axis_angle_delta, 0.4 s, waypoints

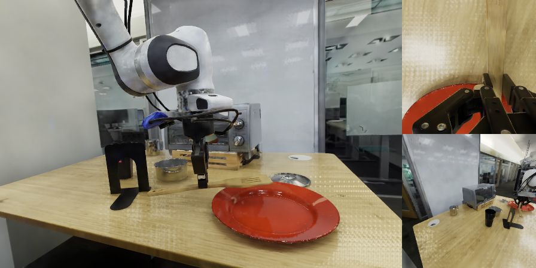R 490 -258 66, -1 -1 -100, 94 35 -1, 20. Camera 79 -474 246, 88 46 -13, 45 -89 -7

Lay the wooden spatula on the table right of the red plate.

position: -0.8 0.6 1.5; rotation: 0.53 -0.29 0.80 1.2; gripper: 0.0
